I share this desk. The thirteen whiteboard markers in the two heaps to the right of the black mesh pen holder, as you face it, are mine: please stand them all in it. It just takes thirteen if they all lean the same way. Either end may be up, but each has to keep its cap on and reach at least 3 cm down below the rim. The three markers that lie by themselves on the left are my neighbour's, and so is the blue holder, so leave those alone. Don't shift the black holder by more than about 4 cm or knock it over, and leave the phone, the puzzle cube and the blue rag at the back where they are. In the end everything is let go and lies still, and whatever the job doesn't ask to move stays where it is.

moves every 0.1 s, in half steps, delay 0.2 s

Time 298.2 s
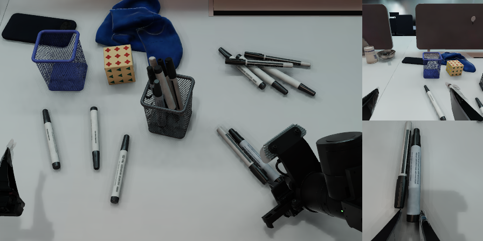C558 R540670326464578551581499559024 L425631319504499600600498496088

R501502507500502500476
R503502500499502498485
R502500499499500498486
R502502499499500498486
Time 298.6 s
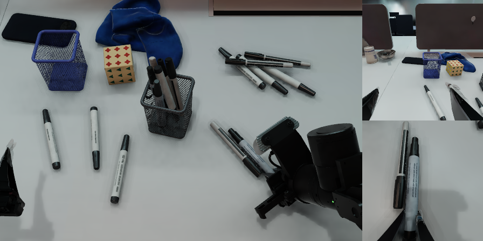C558 R538670329464578552581499559015 L425631319504499600600498496088

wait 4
R506470495
R508438491
R496420495509484482490
R486424499516468466490
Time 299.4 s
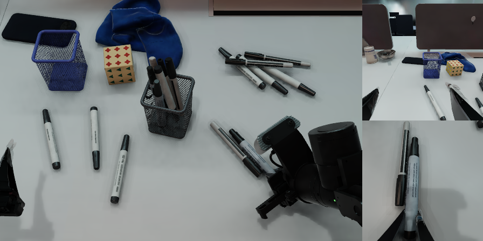C558 R538667328464578551581499559015 L425631319504499600600498496088

R478434502521454452490
R477438506523448446490
R475444510525446441490
R475450510525444441490
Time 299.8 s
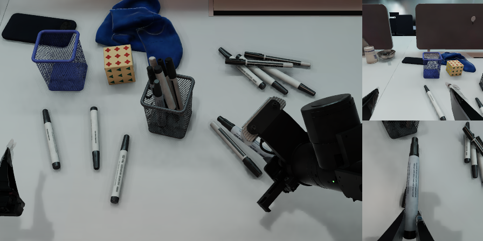C558 R534652329469579552565478573015 L425631319504499600600498496088

R475452510523444440490
R473450511523442440490
R474450513522442441490
R474452513521442440490
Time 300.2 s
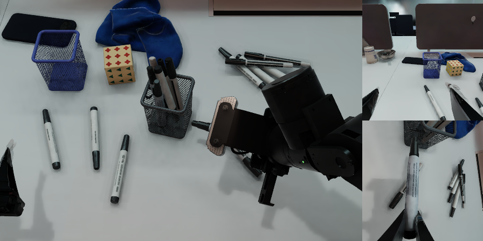C558 R527641332478581554522450584015 L425631319504499600600498496088

R473452514521442440490
R474454513519442438490
R474452513519442438490
R474452513516442438490
